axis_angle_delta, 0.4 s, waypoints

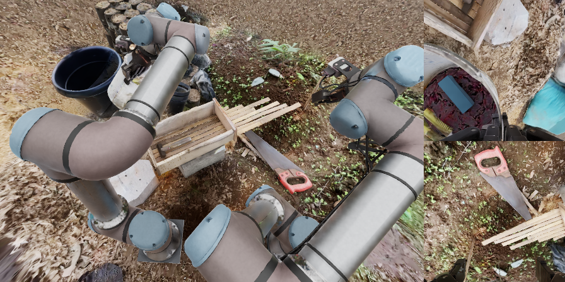R 374 -314 502, 48 -1 -88, -1 100 -2, 87. L 520 398 428, -17 63 -76, -77 40 50, 5. Camera -131 47 1064, 52 2 -85, 4 -100 0

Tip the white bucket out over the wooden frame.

left position: 1.3 -9.6 2.1; rotation: 0.55 0.43 -0.72 39.5; gripper: 0.0
